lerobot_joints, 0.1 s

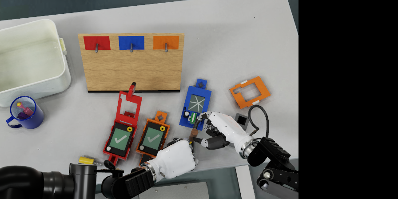R joints 42 -55 9 108 -54 -22 -10, 364 -142 101, 2 94 -34, 100 -2 -1, 17, tips -63 125 174, -72 164 191, -67 123 143, -86 121 132, -107 126 124. L joints -65 1 11 -87 131 -3 23, 301 -106 29, 5 -19 -98, 24 -95 20, 23, tips 30 114 191, 33 174 200, 40 128 150, 61 130 141, 81 136 135. Camera 92 -1 1117, 35 -3 -94, -8 -100 0
{"right_j1.pos": 42.4, "right_j2.pos": -55.1, "right_j3.pos": 8.9, "right_j4.pos": 108.2, "right_j5.pos": -54.2, "right_j6.pos": -21.6, "right_j7.pos": -10.4, "right_grip.pos": 19, "right_thumb_x.pos": -63.0, "right_thumb_y.pos": 124.6, "right_thumb_z.pos": 174.0, "right_index_x.pos": -72.2, "right_index_y.pos": 164.4, "right_index_z.pos": 191.3, "right_middle_x.pos": -66.6, "right_middle_y.pos": 123.1, "right_middle_z.pos": 143.3, "right_ring_x.pos": -86.4, "right_ring_y.pos": 121.3, "right_ring_z.pos": 132.4, "right_little_x.pos": -107.1, "right_little_y.pos": 125.8, "right_little_z.pos": 123.9, "left_j1.pos": -64.6, "left_j2.pos": 0.8, "left_j3.pos": 11.5, "left_j4.pos": -87.1, "left_j5.pos": 130.8, "left_j6.pos": -3.3, "left_j7.pos": 22.7, "left_grip.pos": 25, "left_thumb_x.pos": 29.9, "left_thumb_y.pos": 113.9, "left_thumb_z.pos": 190.8, "left_index_x.pos": 33.3, "left_index_y.pos": 174.4, "left_index_z.pos": 199.9, "left_middle_x.pos": 39.8, "left_middle_y.pos": 128.2, "left_middle_z.pos": 149.8, "left_ring_x.pos": 60.6, "left_ring_y.pos": 130.3, "left_ring_z.pos": 141.1, "left_little_x.pos": 81.5, "left_little_y.pos": 135.6, "left_little_z.pos": 134.7}

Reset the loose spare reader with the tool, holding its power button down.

{"right_j1.pos": 42.3, "right_j2.pos": -54.9, "right_j3.pos": 8.9, "right_j4.pos": 108.0, "right_j5.pos": -54.0, "right_j6.pos": -21.5, "right_j7.pos": -10.3, "right_grip.pos": 0, "right_thumb_x.pos": -63.1, "right_thumb_y.pos": 124.5, "right_thumb_z.pos": 174.0, "right_index_x.pos": -72.1, "right_index_y.pos": 164.3, "right_index_z.pos": 191.3, "right_middle_x.pos": -66.6, "right_middle_y.pos": 123.1, "right_middle_z.pos": 143.3, "right_ring_x.pos": -86.4, "right_ring_y.pos": 121.3, "right_ring_z.pos": 132.4, "right_little_x.pos": -107.1, "right_little_y.pos": 125.8, "right_little_z.pos": 123.9, "left_j1.pos": -63.9, "left_j2.pos": 0.3, "left_j3.pos": 12.0, "left_j4.pos": -86.0, "left_j5.pos": 131.3, "left_j6.pos": -2.6, "left_j7.pos": 22.6, "left_grip.pos": 24, "left_thumb_x.pos": 29.7, "left_thumb_y.pos": 113.5, "left_thumb_z.pos": 190.9, "left_index_x.pos": 33.3, "left_index_y.pos": 174.9, "left_index_z.pos": 199.9, "left_middle_x.pos": 39.8, "left_middle_y.pos": 128.2, "left_middle_z.pos": 149.8, "left_ring_x.pos": 60.6, "left_ring_y.pos": 130.3, "left_ring_z.pos": 141.0, "left_little_x.pos": 81.5, "left_little_y.pos": 135.6, "left_little_z.pos": 134.7}
